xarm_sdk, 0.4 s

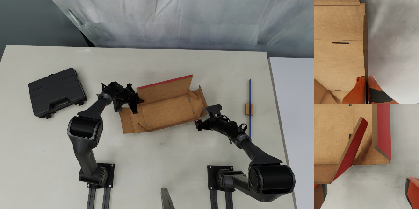R 273 -224 49, 38 26 -89, 26 -95 -17, 94. L 370 110 65, 11 -59 -80, 96 27 -6, 2. Camera 60 22 971, 31 0 -95, 2 -100 0
right.set_servo_cartesian([272.8, -223.7, 48.9, -169.1, -25.2, 10.4])
right.set_gripper_position(804)
left.set_servo_cartesian([369.6, 110.0, 65.0, -175.6, 37.0, 108.1])
left.set_gripper_position(21)

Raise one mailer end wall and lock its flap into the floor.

right.set_servo_cartesian([286.4, -223.5, 48.9, -167.7, -26.0, 19.5])
right.set_gripper_position(806)
left.set_servo_cartesian([361.3, 106.8, 65.0, -175.6, 37.0, 103.6])
left.set_gripper_position(0)
